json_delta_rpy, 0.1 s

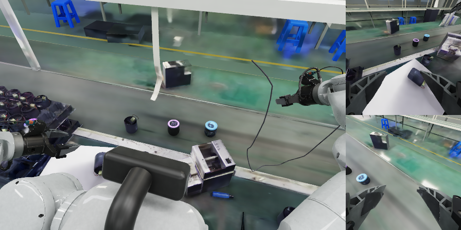R 679 -326 251, 62 41 -67, 61 -79 8, 78. L 257 403 206, 74 -33 -58, -39 -92 2, 79. Camera -87 -88 774, 70 22 -68, 31 -95 0

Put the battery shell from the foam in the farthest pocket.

{"right": {"position": {"x": -11.2, "y": -20.7, "z": 6.7}, "rotation": {"roll": 1.5, "pitch": 0.1, "yaw": -1.5}, "grip": 1.00}}
